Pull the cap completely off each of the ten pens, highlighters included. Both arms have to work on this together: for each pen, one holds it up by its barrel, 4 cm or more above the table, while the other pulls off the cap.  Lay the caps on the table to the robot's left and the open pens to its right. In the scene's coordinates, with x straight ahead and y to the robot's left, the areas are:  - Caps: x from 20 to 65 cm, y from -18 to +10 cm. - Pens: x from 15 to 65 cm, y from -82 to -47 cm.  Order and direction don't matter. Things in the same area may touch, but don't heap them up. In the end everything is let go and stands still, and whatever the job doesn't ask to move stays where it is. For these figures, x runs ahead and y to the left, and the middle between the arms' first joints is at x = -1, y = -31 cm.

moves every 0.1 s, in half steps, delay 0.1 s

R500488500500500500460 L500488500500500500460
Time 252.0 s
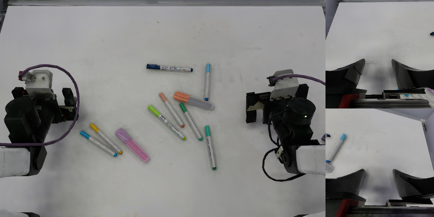C567 R572694342497543590599486510092 L422690344503540592600499497092

R500476500500500500460 L500474500500500500460
R494454502500502500460 L511460500500510500460
R488428509503502501473 L520442503502520499487
R466426517499506503478 L534446506503536501492
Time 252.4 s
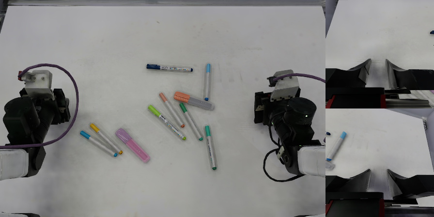C567 R572692341497545589599486510045 L423689343504542591600499496046

R447434523493512505489 L545456506500548500500
R432458519488516507500 L550468502498556501500
R432476513481522507500 L556472500496560501500
R440486512482528509500 L559466499500562500500
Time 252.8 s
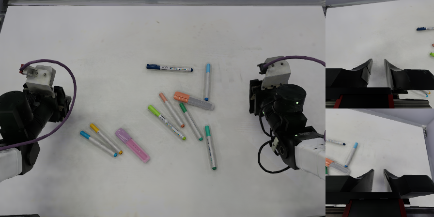C567 R562683344496546589599488511028 L428685343521543588598499478042

R439494515482530509500 L562462500503564501500
R440506516482532509500 L561464498503564501500
R439512515482532509500 L561468496503564501500
R437508515486530509500 L562474494503564501500
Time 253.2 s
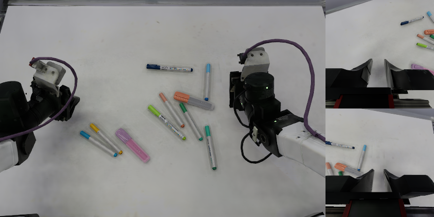C567 R550683346500554584600492505028 L436682343543545578588499453042

R436504518489530511500 L560484490500564500500
R434504519494526511500 L561490485496564500500
R434506519495524508500 L561488485496564500500
R446504516497522508500 L562486483497566499500
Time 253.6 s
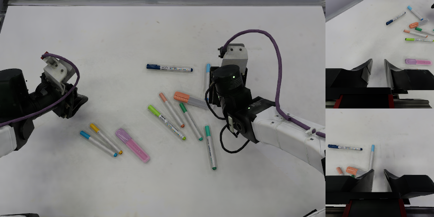C567 R538685348504560580600497497028 L443680343561546564572499431042

R458500514498520505500 L565488479497566499500
R481494512501516504500 L567490474497566499500
R495490508503514501500 L570490471496568500500
R501488508504512500500 L571486468497566497500
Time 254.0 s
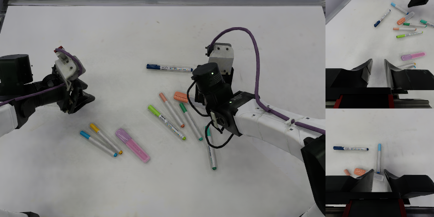C567 R531688349507563578600499492028 L450679343575549545551500414042

R502486510504510500500 L573484468495566498500
R500486511504508500500 L572484464494558496500
R498486511506506500500 L567484464493548494500
R497486510504504499500 L557482463493538492500
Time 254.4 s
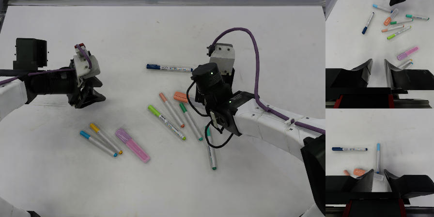C567 R531687349508563578599500489028 L459678342583551523526502403042

R498492505 L545482468493530492500
R499496503 L540480476495526491500
L535480480495522491500
L533480481495520491500
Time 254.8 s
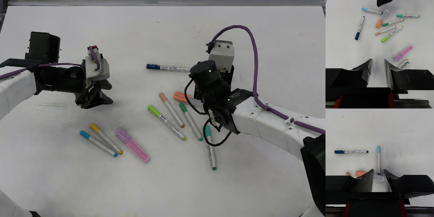C567 R531686350510561578599499488028 L464678340584553512513501401042

L532480483494518490500
L532480483494518490500
L531480486494516490500
L527482486494512490500
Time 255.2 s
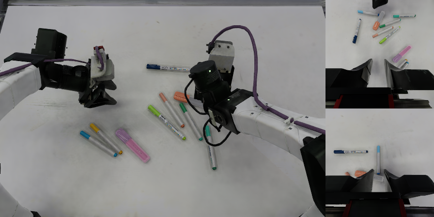C567 R531686350510561578599499488028 L467677339584553506507501400042

L520482486494510490500
L517482487494508490500
L515482490496506489500
L515480490496506489500
